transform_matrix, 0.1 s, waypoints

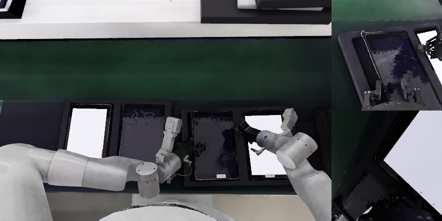R 337 -243 40, 43 30 -85, -65 -55 -52, 0. L 282 -82 57, 52 -59 -61, -33 -80 49, 40. Camera 147 1 855, 31 3 -95, 1 -100 -3
right matrix: 0.624 -0.651 0.433 0.337 -0.780 -0.552 0.295 -0.243 0.047 -0.522 -0.852 0.040; gripper: 0.000
left matrix: 0.787 -0.329 0.521 0.282 0.055 -0.804 -0.592 -0.082 0.614 0.495 -0.615 0.057; gripper: 0.040

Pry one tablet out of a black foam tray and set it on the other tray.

right matrix: 0.631 -0.660 0.408 0.330 -0.776 -0.550 0.309 -0.238 0.021 -0.512 -0.859 0.033
left matrix: 0.812 -0.315 0.492 0.276 0.106 -0.749 -0.654 -0.092 0.574 0.583 -0.575 0.073; gripper: 0.036
